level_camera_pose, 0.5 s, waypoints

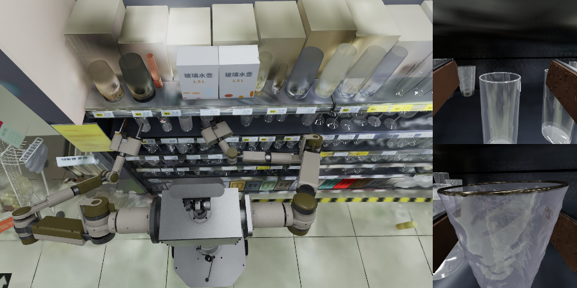R -55 1117 748, -45 2 89, 89 -1 45, 76. L -438 1068 672, 26 -25 93, 96 1 -27, 84. Camera 1230, 0 89 46, 100 0 0
R486779437455502589589499545076 L391767418526475593596501473084

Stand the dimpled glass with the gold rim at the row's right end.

R486781437454502589589499546065 L390767418526476593596500473084
